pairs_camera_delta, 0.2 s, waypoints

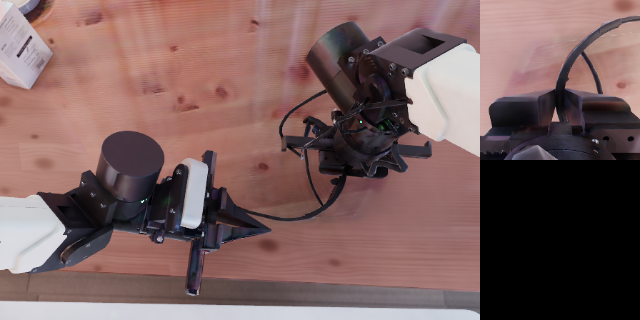R 134 13 579, 0 34 94, -100 -8 3, 8. L 25 86 538, 93 21 30, 10 -93 36, 0. Camera 624, 0 -33 -94

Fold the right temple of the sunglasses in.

R: position x=+0 y=+0 z=+0 grip=-5 | L: position x=+7 y=-9 z=+10 rotation rx=+0.0 ry=-0.6 rz=-0.9
